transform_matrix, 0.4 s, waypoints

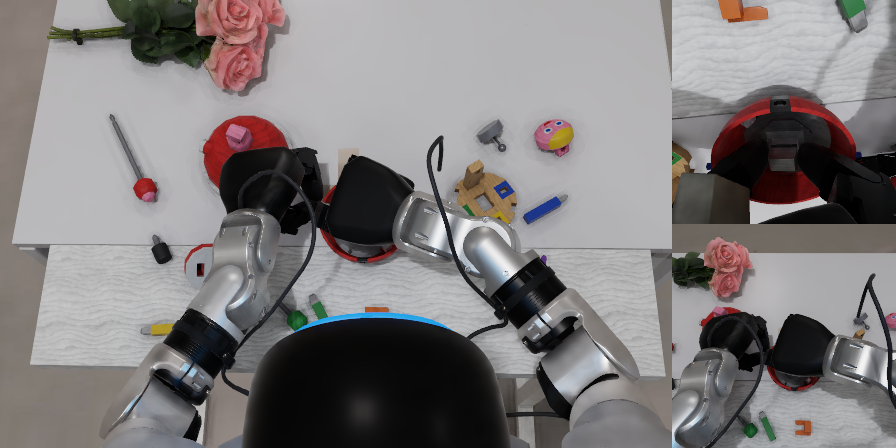R 300 14 46, 24 0 -97, 14 99 3, 20, tips -8 64 126, -13 91 123, -48 36 55. L 331 74 38, 6 -48 -88, 97 -19 17, 0, tips 14 82 119, 14 87 124, 51 47 52. Camera -1 2 845, 35 5 -93, -1 -100 -6
right matrix: -0.960 0.137 0.244 0.300 0.141 0.990 0.000 0.014 -0.241 0.034 -0.970 0.046; gripper: 0.020; thumb: -0.008 0.064 0.126; index: -0.013 0.091 0.123; middle: -0.048 0.036 0.055
left matrix: 0.243 0.968 0.061 0.331 0.858 -0.186 -0.478 0.074 -0.452 0.168 -0.876 0.038; gripper: 0.000; thumb: 0.014 0.082 0.119; index: 0.014 0.087 0.124; middle: 0.051 0.047 0.052

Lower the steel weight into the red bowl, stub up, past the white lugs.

right matrix: -0.922 0.295 0.249 0.304 0.296 0.955 -0.035 0.015 -0.248 0.041 -0.968 0.046; gripper: 0.000; thumb: -0.009 0.063 0.126; index: -0.012 0.091 0.123
left matrix: 0.240 0.970 0.051 0.331 0.856 -0.186 -0.482 0.075 -0.458 0.159 -0.875 0.037; index: 0.015 0.087 0.124
